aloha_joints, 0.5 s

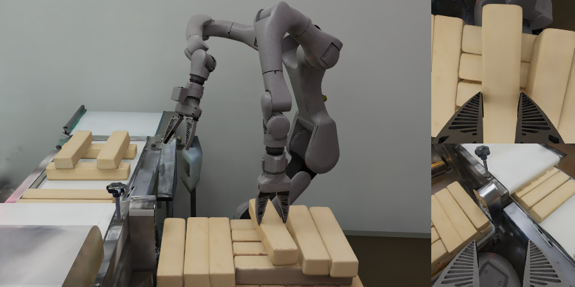R joints 35 -36 -108 -115 142 -30 -52, 525 39 255, 42 26 -87, 52 -85 0, 100. L joints -58 9 -144 -115 -51 -28 2, 321 445 102, 0 0 -100, -98 21 0, 75. Camera 977 1682 876, -33 -88 -34, -94 35 0
[-1.014, 0.156, -2.513, -2.001, -0.891, -0.488, 0.035, 0.63, 0.611, -0.631, -1.883, -2.010, 2.471, -0.520, -0.901, 0.83]

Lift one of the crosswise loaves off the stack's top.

[-1.011, 0.137, -2.502, -2.001, -0.900, -0.506, 0.040, 0.59, 0.611, -0.631, -1.883, -2.010, 2.471, -0.520, -0.901, 0.83]
